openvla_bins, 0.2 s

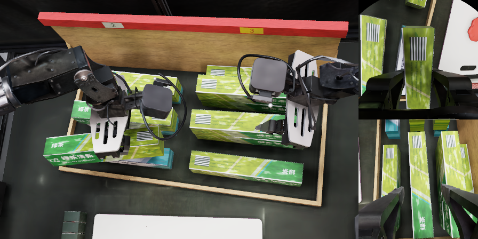R 145 -13 713, -48 18 86, 14 -95 28, 52. L -103 42 759, 22 53 82, 1 84 -54, 33. Camera 850, -21 -29 -93

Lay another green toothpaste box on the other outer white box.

133 131 137 127 133 126 255 131 132 144 157 134 145 109
